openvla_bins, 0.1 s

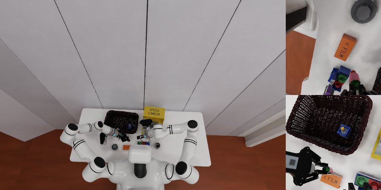R -24 345 1270, -37 37 85, 91 -5 42, 23. L -128 362 1312, 58 46 67, -25 -68 68, 12. Camera 1435, 1 -52 -85

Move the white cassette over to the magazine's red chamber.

129 131 130 119 148 133 97 130 132 128 137 132 143 0
